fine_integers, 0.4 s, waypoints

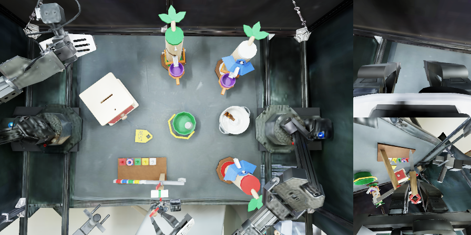R -282 44 191, 43 67 -61, -57 72 39, 17. L 296 306 204, 63 12 -77, 18 -98 -1, 34. Camera 2 -3 852, 6 -3 -100, 0 -100 3
-28226,4450,19126,-5601,22860,7992,1713,29648,30581,20414,-28813,-2517,-10399,3372

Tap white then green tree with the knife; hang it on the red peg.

-28983,3635,17537,-5706,23609,6861,244,29640,30580,20395,-28804,-2541,-10383,3416
